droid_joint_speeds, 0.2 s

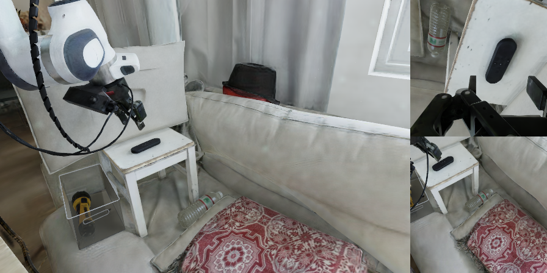R joints 18 30 -4 -139 -14 190 24, 534 167 409, 34 11 -93, -9 99 9, 63. Camera 138 -422 692, 70 56 -45, 59 -80 -7

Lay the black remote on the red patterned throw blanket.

[0.00, 0.02, 0.00, 0.01, -0.01, 0.00, 0.00, 0.29]
